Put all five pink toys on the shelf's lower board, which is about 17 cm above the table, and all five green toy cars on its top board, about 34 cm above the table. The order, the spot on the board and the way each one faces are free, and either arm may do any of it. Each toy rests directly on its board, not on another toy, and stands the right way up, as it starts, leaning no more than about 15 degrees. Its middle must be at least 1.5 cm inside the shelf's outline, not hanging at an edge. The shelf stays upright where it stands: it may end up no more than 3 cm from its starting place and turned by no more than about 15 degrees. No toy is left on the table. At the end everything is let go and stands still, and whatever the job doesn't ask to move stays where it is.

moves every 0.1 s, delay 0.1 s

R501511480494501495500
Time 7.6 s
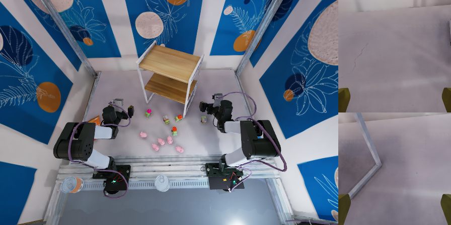C561 R560691378480542589598515515093 L425692371508539592600503491093

R503521460488503489500
R500522437486503486477
R499516427487503484477
R498505434491502485472
R499500444494502486483
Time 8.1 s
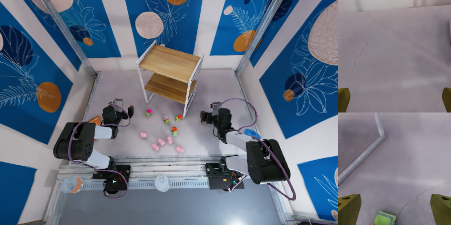C561 R557693357485552584599506514063 L425692371508539592600503491093

R497497462497500491491
R495498472499499494500
R499505483498500496500
R501508489497501497500
R504508494497502497500
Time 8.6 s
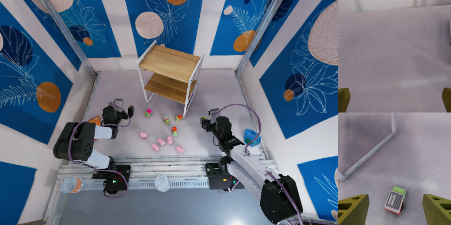C561 R554689348485550585598500517054 L425692371508539592600503491093

R503505496
R502503497
R502502498
R502501499
hold
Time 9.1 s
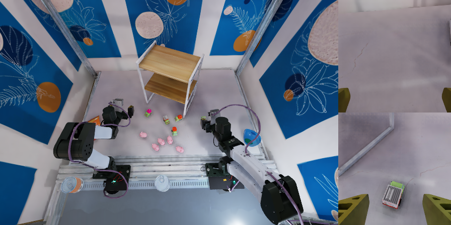C561 R555691347487552584599498516054 L425692371508539592600503491093

hold
hold
hold
hold
R500495510507507503500
R501490519513514507500
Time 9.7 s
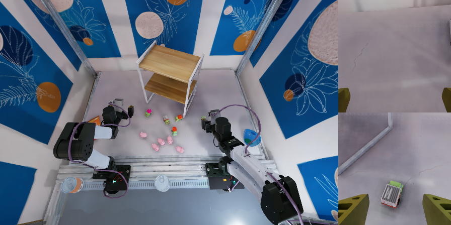C561 R555691347489551585599498514054 L425692371508539592600503491093

R498497524514518508500
R498502526513521508500
R496497527513519508500
R495488529515517508500
R496482529516515508500
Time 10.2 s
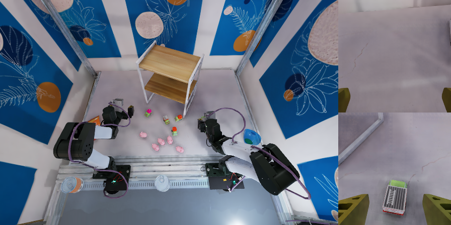C561 R553700352502550587600498499054 L425692371508539592600503491093

R496483527515512508500
R496485526514511507500
R497488524513510507500
R496493522511510506500
R497496520510509506500
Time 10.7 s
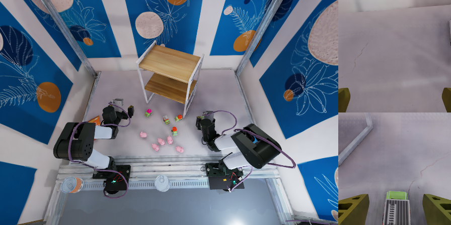C561 R553704357513545589599499486054 L425692371508539592600503491093

R496493519510508506500
R496490518510507506500
R499497508504504502500
R504507498498502497500
R504508496497501497494
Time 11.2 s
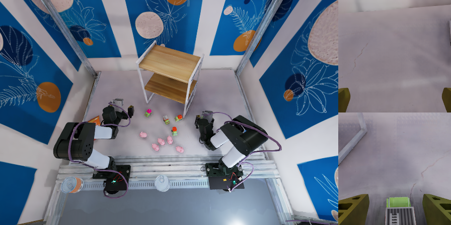C561 R553705358516542589598501482054 L425692371508539592600503491093

R504508497497501497494
R504508497497501497494
R503507498497501498500
R503507498497501498500
R503506498498501498500
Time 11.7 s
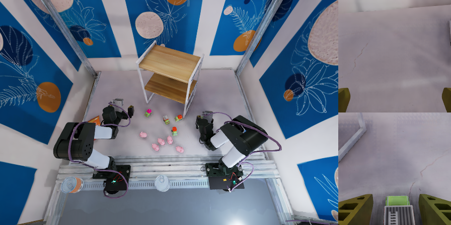C561 R554706358517543589598499482046 L425692371508539592600503491093

R503505499498501498495
R502504499499500499495
R501502499499500499494
hold
R501500500500500500468
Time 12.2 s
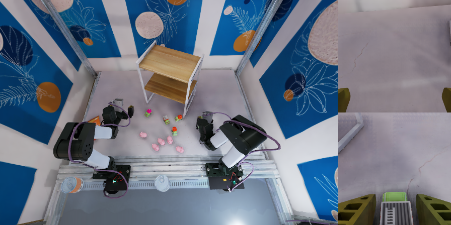C561 R554707357517544588598498482038 L425692371508539592600503491093

R501499500500500500470
R501499500500500500484
R500499500500500500484
R501499500500500500484
hold
R502494500500502500490
R503488500501505500490
R502479496500505499490
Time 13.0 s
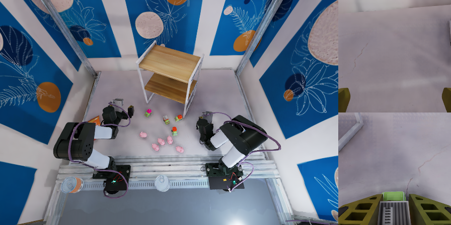C561 R555706356520545587598496480025 L425692371508539592600503491093

R498470494500505499490
R490458490500504499490
R486451485500503498490
R483444479500502498490
R483441475500502497490
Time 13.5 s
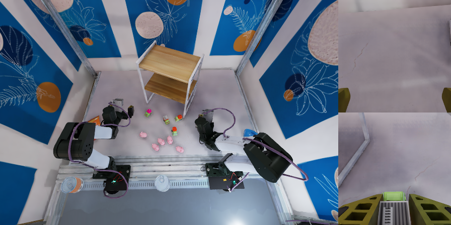C561 R549689353518541589598498480025 L425692371508539592600503491093

R481434474500502497490
R479428474501502497490
R475427477501501495490
R473429479501500494490
R472429482502500494490
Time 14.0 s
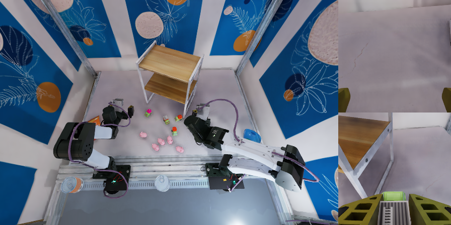C561 R532656344511538592599501488025 L425692371508539592600503491093

R471430485502500494490
R470427490502500494490
R469425494502500495490
R468427500502501495490
R467431504502501495490
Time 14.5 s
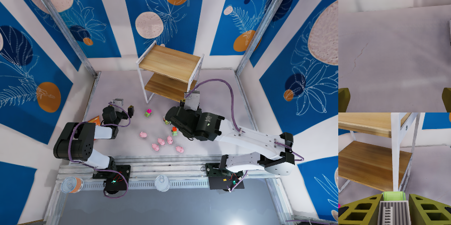C561 R515628342508536593600501492025 L425692371508539592600503491093

R468447516499499494490
R469461525496497493490
R484481531497499494490
R495495534498501495490
R501503523499500496490
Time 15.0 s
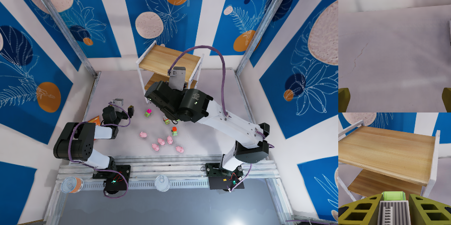C561 R506612352510535593599498490025 L425692371508539592600503491093

R495500513
R491501506
R491501503
R493502503
R493502503
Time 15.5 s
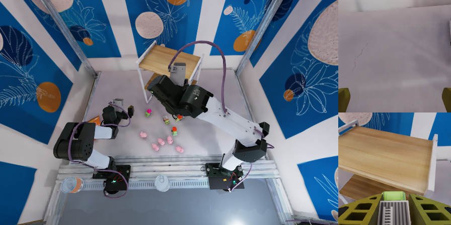C561 R505612354510535593600497491025 L425692371508539592600503491093

R494502503
R496502502
R497502502
R498502501
hold
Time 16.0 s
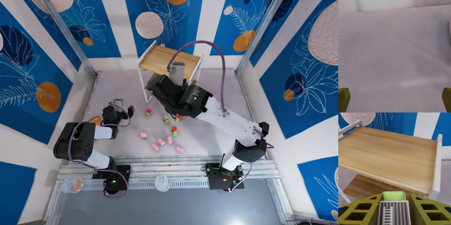C561 R504612354508535593600498492025 L425692371508539592600503491093

hold
R502499500
R502499500
R502499500
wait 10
R497499513500498500490
R493499525500496500490
R495493545501496502490
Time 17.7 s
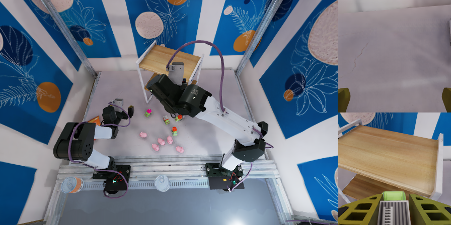C561 R505612359509536593600498491025 L425692371508539592600503491093

R495489558503496503490
R493493561502497502490
R491494557502496502490
R490495549502495502490
R491496544502495502490
